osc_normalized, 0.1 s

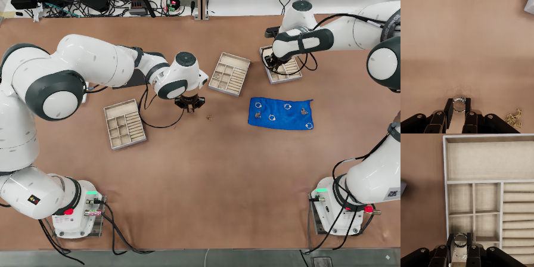R 603 -347 46, -1 0 -100, 18 -98 0, 21. L 391 64 26, -4 -1 -100, 0 -100 0, 21. Camera -113 14 1035, 35 1 -93, -1 -100 -1

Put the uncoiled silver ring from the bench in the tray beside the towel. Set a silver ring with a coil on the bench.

[0.002, 0.003, 0.001, 0.000, 0.000, 0.000, 1.00, 0.003, 0.001, 0.001, 0.000, 0.000, 0.000, 1.00]
